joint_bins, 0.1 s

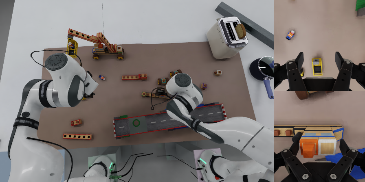R joints 27 12 6 -115 -2 127 44, 486 -74 72, 0 0 -100, -15 -99 0, 87. L joints -4 -8 -4 -115 -1 107 82, 517 379 226, 0 0 -100, -100 -7 0, 68. Camera 324 140 934, 23 -2 -97, -5 -100 1

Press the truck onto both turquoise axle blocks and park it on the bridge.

128 128 128 128 128 128 128 255 128 128 128 128 128 128 128 199
